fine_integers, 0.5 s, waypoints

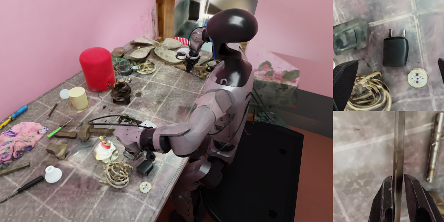R 269 -353 50, 18 -2 -98, -18 -98 -2, 11. L 188 268 102, -7 -34 -94, -98 19 0, 81. Camera -98 658 769, 32 -65 -69, -89 -45 0
26880,-35288,5049,-31132,2894,-2871,1103,18805,26785,10246,18180,-21996,3172,8107

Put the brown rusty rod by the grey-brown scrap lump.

26529,-35745,4984,-31287,2880,-2867,0,18796,26898,10209,18181,-21932,3064,8217
